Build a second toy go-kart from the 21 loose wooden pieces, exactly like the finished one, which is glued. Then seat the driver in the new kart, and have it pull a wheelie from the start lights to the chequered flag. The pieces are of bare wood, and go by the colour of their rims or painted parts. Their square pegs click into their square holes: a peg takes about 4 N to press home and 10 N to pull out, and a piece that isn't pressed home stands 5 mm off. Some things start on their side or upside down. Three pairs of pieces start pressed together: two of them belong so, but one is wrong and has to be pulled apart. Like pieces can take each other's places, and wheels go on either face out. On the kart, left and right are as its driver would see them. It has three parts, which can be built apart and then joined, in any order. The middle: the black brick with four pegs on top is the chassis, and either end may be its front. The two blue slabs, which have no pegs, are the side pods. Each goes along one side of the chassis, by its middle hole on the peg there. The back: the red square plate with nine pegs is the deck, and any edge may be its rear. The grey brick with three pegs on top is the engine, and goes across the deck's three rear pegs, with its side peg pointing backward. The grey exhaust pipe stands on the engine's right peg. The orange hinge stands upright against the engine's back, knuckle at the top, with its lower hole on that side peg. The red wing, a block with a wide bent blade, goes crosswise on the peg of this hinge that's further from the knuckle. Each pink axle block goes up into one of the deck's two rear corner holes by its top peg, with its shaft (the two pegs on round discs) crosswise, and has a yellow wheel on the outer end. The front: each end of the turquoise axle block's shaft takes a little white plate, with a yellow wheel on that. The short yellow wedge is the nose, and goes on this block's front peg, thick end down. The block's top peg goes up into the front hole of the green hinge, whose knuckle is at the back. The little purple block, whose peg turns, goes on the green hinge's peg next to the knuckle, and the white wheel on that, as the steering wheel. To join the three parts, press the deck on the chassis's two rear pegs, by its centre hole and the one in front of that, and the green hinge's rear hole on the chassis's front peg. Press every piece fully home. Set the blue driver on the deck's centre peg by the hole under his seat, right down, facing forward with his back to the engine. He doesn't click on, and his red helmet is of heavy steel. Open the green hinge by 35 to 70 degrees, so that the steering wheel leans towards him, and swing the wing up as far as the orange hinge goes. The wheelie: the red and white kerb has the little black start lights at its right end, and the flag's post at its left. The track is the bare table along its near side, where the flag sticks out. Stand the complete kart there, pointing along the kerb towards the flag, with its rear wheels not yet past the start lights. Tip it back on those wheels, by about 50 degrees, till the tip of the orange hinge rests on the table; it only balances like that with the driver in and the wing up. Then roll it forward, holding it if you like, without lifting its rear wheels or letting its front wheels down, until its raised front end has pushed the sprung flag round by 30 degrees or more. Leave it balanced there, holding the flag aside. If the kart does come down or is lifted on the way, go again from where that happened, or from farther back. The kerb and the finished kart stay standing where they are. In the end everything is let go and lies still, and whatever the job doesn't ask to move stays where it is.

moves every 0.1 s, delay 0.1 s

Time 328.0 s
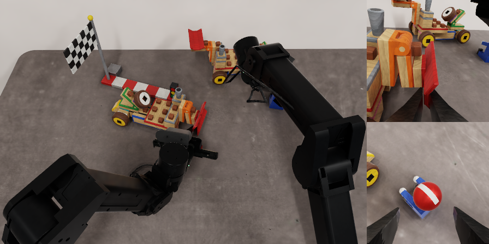C554 R574653388558571539556500417058 L512660358536523590593481467006

L505493497491499479495
L505493497491499479495
L504492497491499479495
L503492498491499479495
L503492498492499479495
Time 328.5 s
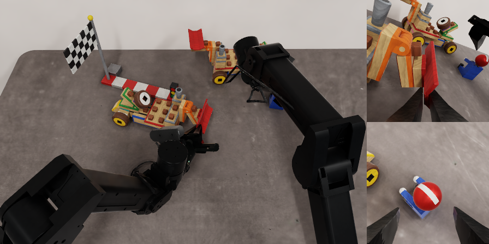C554 R574653388558571539556500417058 L515656357543521588582449472006

L502491498492499479495
L501491498491499479495
L500491498491499479495
L499491499491498479495
L499491499491498479495
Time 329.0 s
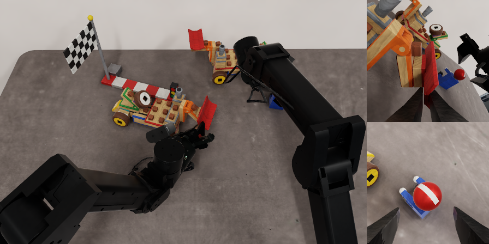C554 R574653388558571539556500417058 L517653357548517586563426479006

L498491499491498479495
L497491500491498479495
L496491500491498479495
L495492500491498479495
L495492501491498480495
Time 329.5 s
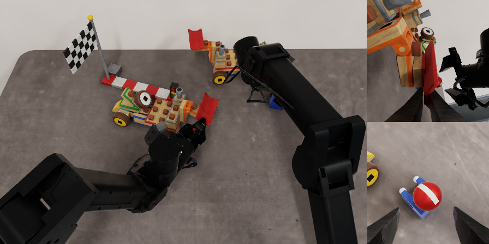C554 R574653388558571539556500417058 L517648356553509584533406490006

L494492501491497480495
L493492501491497480495
L493493502491498479495
L492493502491498479495
L494496501494498487495
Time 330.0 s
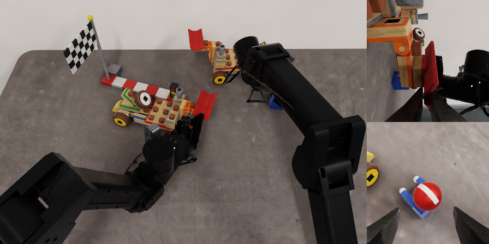C554 R574653388558571539556500417058 L516644357554502584502400501006

L495499501497498494495
L496501501498498497495
L497501501498498498495
L497501501498497498495
L497501501498497498495
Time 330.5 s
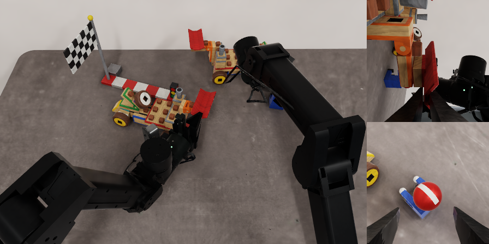C554 R574653388558571539556500417058 L515643357554500584495400504006

L497501500
L497501500
L498501501
L498501501
L498501501
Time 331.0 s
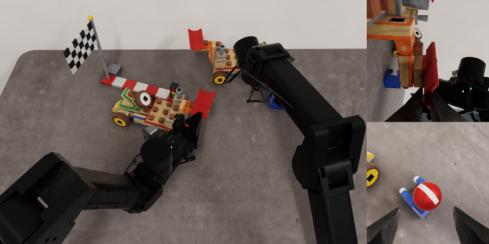C554 R574653388558571539556500417058 L515643357553500585493400505006

hold
hold
hold
hold
hold
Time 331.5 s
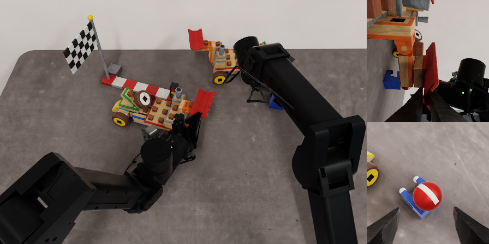C554 R574653388558571539556500417058 L515643357552501585493400505006

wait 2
R503503501
R506506503500501499500
R510510505
R511512506
R508510505
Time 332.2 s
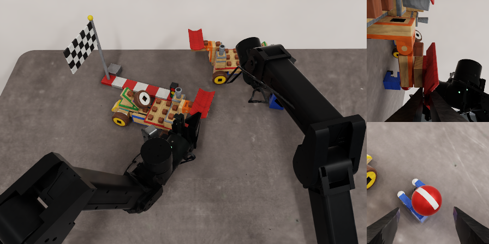C554 R576655389559571539555500417058 L515643357552501585493400505006

R506509504
R504509504
R505509504
R505509503
R504509503
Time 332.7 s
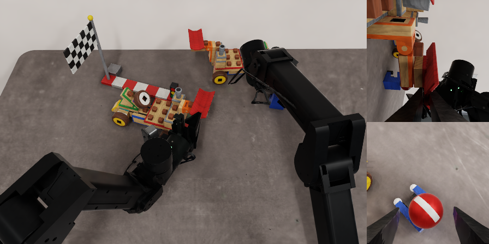C554 R579658391560570539555500417058 L515643357552501585493400505006

R504509504
R502507503
R501505502
R500503502
R500503501500500500489
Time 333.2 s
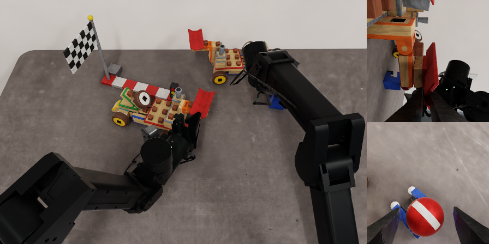C554 R580660392560570539555499417058 L515643357552501585493400505006

R500503501500500500489
R500503501500500500494
R500503501
R500503501
R500503500
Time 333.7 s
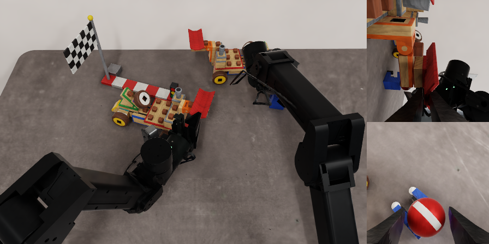C554 R580660392560570539555499417047 L515643357552501585493400505006

R500501500500500500479
R500500500500500500479
R500500500500500500487
R500500500500500500487
R500500500500500500487
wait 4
R500493500 L501499500
R500487500
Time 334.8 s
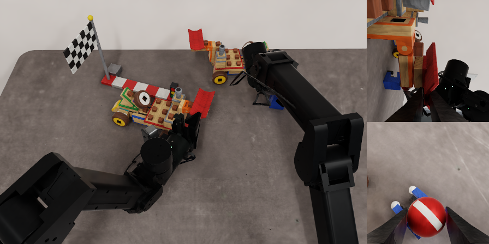C554 R580661392560570539555499417040 L515643357552501585493400505006

R501477499500499500490
R502467499
R498457492501494500490 L501499500500501500529
R494450483500490501490 L501499500500501500529
R486448480500487501490 L500497500501500499520
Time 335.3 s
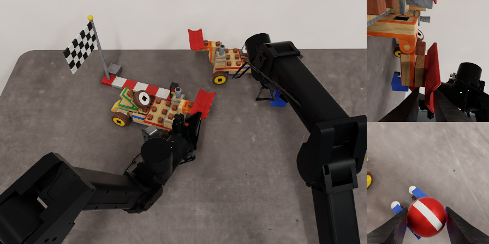C554 R579652389555574539560497420040 L515644357552502585493401507022

R480450480500486501490 L501496499
R473458480499484501490 L497496493
R471461479499484501490 L493498487
R469461481500484501490 L489498480
R467462482500484501490 L486496477
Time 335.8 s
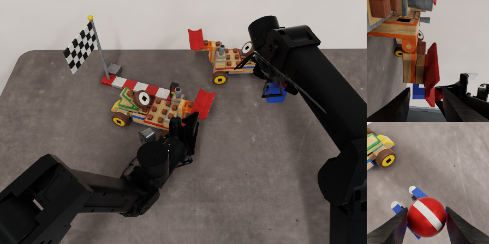C554 R568633378542578547577497437040 L512644354552502585492401507033

R463465484500483501490 L479496469495500504500
R461466485501483501490 L472497463489500509500
R459467487502483502490 L465500461483501514500
R458468488503482502490 L461507460477501517500
R456472491503482502490 L458511460474501520500
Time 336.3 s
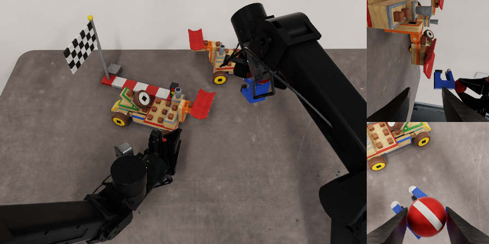C554 R550621370525581553592497461040 L500639338552519584503402521033

R454474493504482501490 L456513459472502521500
R452479496504481501490 L454514459470502522500
R451485498504481501490 L454511460470502522500
R450489501505481502490 L456510461470503522500
R449490504506481502490 L458509462470504522500
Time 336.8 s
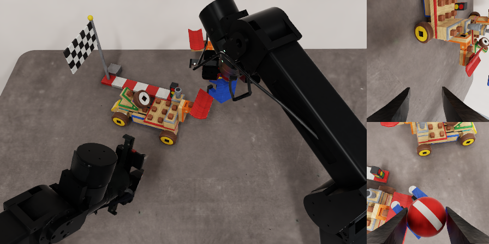C554 R528615366506581559600499490040 L480640320540566563529425559033

R449492509507481502490 L469507470474503519500
R449495512508481502490 L478506478478503515500
R451500515508482503490 L488504487487502509500
R451503517509482503490 L493502493495501504500
R455508520510482503490 L497500497
